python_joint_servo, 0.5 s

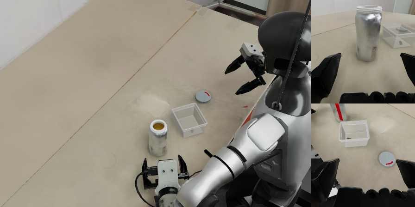R joints 41 -76 -30 -49 62 21 23, 195 -130 122, 52 65 -55, 78 -63 -1, 84. L joints -34 79 -113 13 -84 -83 -28, 223 187 58, 68 -72 -10, -73 -69 1, 85. Camera -181 763 1036, 41 -55 -73, -80 -60 0
right.servo_j([0.720, -1.324, -0.526, -0.850, 1.076, 0.362, 0.400])
right.gripper.move(0.084)
left.servo_j([-0.600, 1.379, -1.966, 0.224, -1.471, -1.444, -0.483])
left.gripper.move(0.085)

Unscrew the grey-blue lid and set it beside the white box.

right.gripper.move(0.085)
left.servo_j([-0.563, 1.407, -1.923, 0.207, -1.518, -1.459, -0.554])
left.gripper.move(0.086)
